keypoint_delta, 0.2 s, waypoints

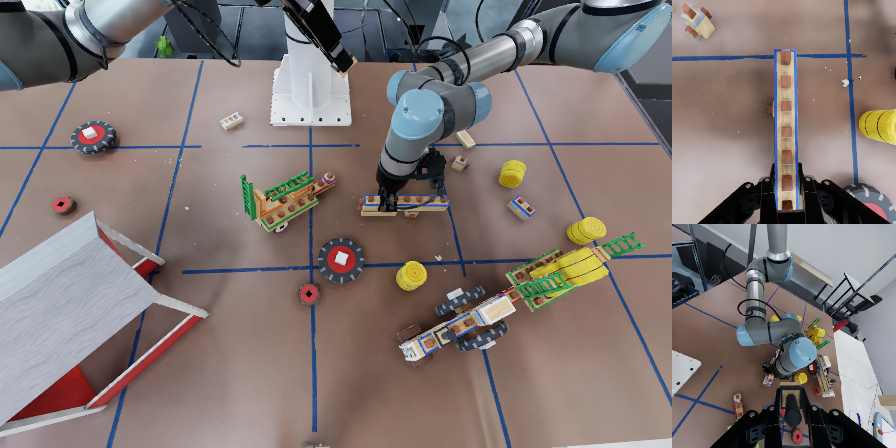R 19 269 396, 67 73 -12, 29 -40 -87, 31. L 152 635 364, 0 100 0, 1 0 -100, 32. Camera 700, 4 90 42, 100 -5 0

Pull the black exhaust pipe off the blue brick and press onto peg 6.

R500500501501497493497502505 L500505501500500508500501488
